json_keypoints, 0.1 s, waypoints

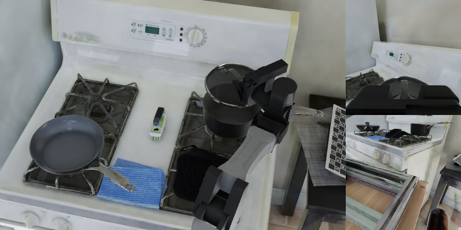R 673 -72 205, 71 70 3, 70 -71 -1, 12. Camera -349 -123 1141, 67 15 -73, 22 -98 0
{"arm": {"points": [588.1, -156.7, 201.3, 662.1, -61.0, 204.8, 684.4, -83.5, 204.5]}}

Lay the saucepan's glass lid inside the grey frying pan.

{"arm": {"points": [587.6, -157.7, 196.8, 665.7, -66.1, 199.4, 679.8, -80.3, 198.9]}}
